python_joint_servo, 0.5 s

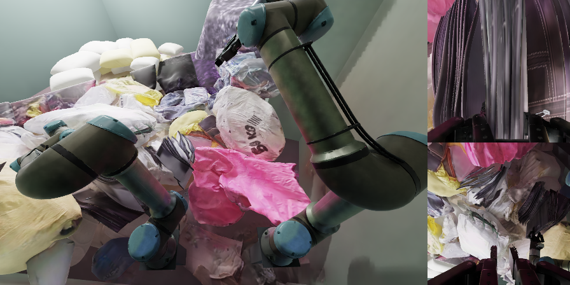R joints -65 -93 -58 -91 122 -43, 503 -24 748, 13 65 -75, -98 21 1, 18. L joints -31 -105 -101 -81 98 -3, 328 647 244, -28 -16 -95, -86 48 17, 41. Camera -98 -1 1016, 63 1 -77, -2 -100 -3
right.servo_j([-1.127, -1.631, -1.008, -1.580, 2.127, -0.745])
right.gripper.move(0.018)
left.servo_j([-0.533, -1.840, -1.756, -1.406, 1.719, -0.052])
left.gripper.move(0.041)

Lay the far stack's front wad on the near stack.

right.gripper.move(0.017)
left.servo_j([-0.532, -1.845, -1.765, -1.392, 1.719, -0.051])
left.gripper.move(0.002)
